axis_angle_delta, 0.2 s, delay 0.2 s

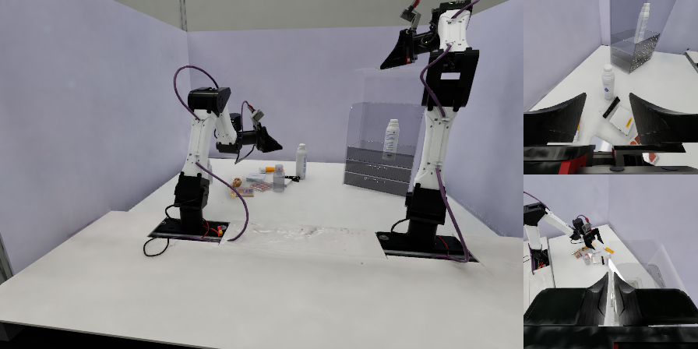R 350 -253 459, 48 86 -17, 88 -47 7, 9. L 454 106 161, 32 -94 6, -95 -32 -3, 86. Camera -674 9 403, 94 13 -32, 14 -99 0

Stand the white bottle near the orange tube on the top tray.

right position: -0.2 0.3 0.2; rotation: 0.44 -0.29 0.85 1.2; gripper: 0.0
left position: 1.3 -1.2 -3.2; rotation: 0.18 0.98 0.00 3.2; gripper: 8.6
